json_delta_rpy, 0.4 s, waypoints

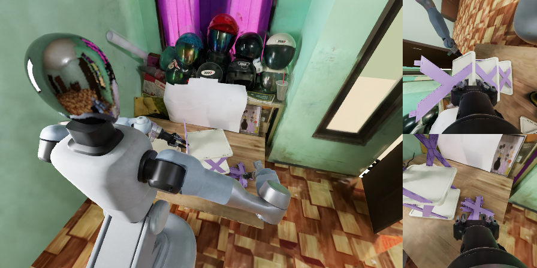R 496 -483 137, 55 30 -78, 51 -86 2, 55. L 442 -87 355, 21 -81 -55, -24 50 -83, 28. Camera -278 -390 1134, 72 21 -66, 28 -96 0

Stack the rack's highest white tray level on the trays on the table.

{"right": {"position": {"x": -62.2, "y": 42.2, "z": 89.6}, "rotation": {"roll": -0.1, "pitch": -5.1, "yaw": 19.4}, "grip": 0.54}, "left": {"position": {"x": 0.7, "y": 1.6, "z": -3.3}, "rotation": {"roll": 0.4, "pitch": 0.3, "yaw": 0.4}, "grip": 0.00}}
